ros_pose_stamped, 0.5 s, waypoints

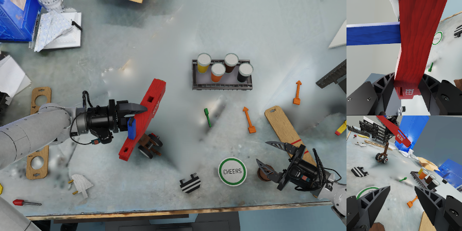R 298 -295 151, 62 70 -37, 78 -47 42, 59. L 413 75 247, 11 -98 -13, -25 10 -96, 46. Camera 120 6 1026, 34 -2 -94, -5 -100 0
right_pose: {position: {x: 0.2985, y: -0.2950, z: 0.1506}, orientation: {x: -0.654, y: -0.505, z: -0.553, w: 0.106}}
right_gripper: {position: 0.0592}
left_pose: {position: {x: 0.4125, y: 0.0749, z: 0.2466}, orientation: {x: 0.130, y: -0.741, z: 0.657, w: 0.042}}
left_gripper: {position: 0.0460}

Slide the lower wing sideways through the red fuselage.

right_pose: {position: {x: 0.2931, y: -0.4160, z: 0.0749}, orientation: {x: -0.837, y: -0.305, z: -0.444, w: 0.094}}
right_gripper: {position: 0.0605}
left_pose: {position: {x: 0.4126, y: 0.0748, z: 0.2468}, orientation: {x: 0.130, y: -0.742, z: 0.657, w: 0.042}}
left_gripper: {position: 0.0000}
